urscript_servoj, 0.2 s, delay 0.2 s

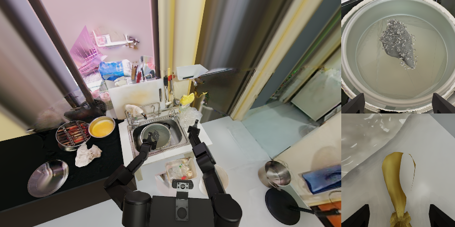R joints -59 -3 37 -21 -40 -32 39, 702 -150 28, 55 -16 -82, -30 -95 -1, 59. L joints 29 -35 -41 98 40 30 -54, 520 229 94, 70 -9 -71, -14 -99 0, 67. Camera -76 65 1231, 63 1 -78, 5 -100 3
servoj([-1.0364, -0.0591, 0.6486, -0.3627, -0.6942, -0.5641, 0.6768]) # right
rq_move(104) # right
servoj([0.5066, -0.6158, -0.7108, 1.7155, 0.7005, 0.5170, -0.9492]) # left
rq_move(84) # left

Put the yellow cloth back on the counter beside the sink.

servoj([-0.9249, 0.0750, 0.7341, -0.8358, -0.5911, -0.7557, 0.9816]) # right
rq_move(101) # right
rq_move(81) # left
